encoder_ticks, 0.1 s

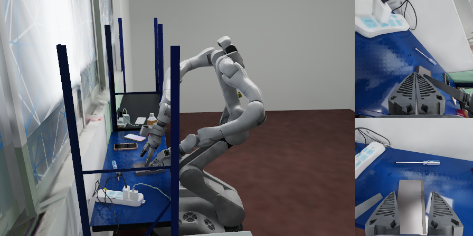R joints 3 13 -112 -68 139 -6 -62, 340 225 62, 43 10 -90, 26 -96 1, 118. L joints 117 55 -15 -111 -108 19 10, 300 334 61, 71 -29 -64, 33 -66 67, 0. Base. Camera 211 1880 931, -4 -94 -34, -100 4 0
2085,2193,777,1270,3629,1975,1340,118,3376,2677,1874,783,816,2260,2156,0,0,0,2048

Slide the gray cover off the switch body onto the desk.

2085,2193,777,1270,3630,1977,1340,117,3376,2677,1874,783,816,2260,2156,0,0,0,2048
